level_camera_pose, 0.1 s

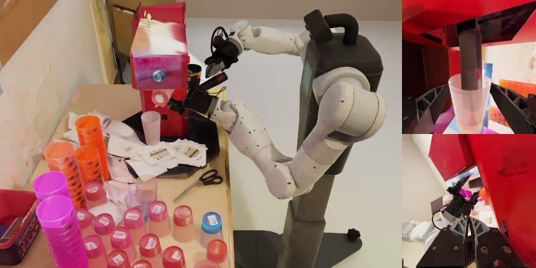R 28 667 1226, -55 24 -80, -72 36 60, 0. L -120 637 1101, -92 -39 9, -39 92 4, 68. Camera 965, 0 60 80, 100 0 0
R507667557445524420428536560000 L470659525408461509461592504068

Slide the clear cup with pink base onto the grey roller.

L470660528408462509462593503058
